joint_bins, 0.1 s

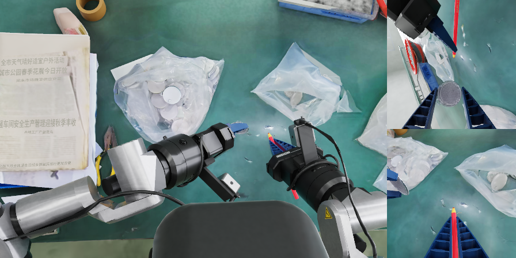R joints 23 -20 4 -126 145 -51 77, 299 -181 55, 60 35 -72, 32 -93 -18, 7. L joints -29 35 -59 -116 -156 -40 -13, 321 -92 115, 36 -72 -59, -26 53 -81, 41. Camera 129 7 1117, 20 -1 -98, -4 -100 0

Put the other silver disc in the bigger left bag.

130 131 130 132 137 134 119 0 128 128 128 128 128 128 128 75
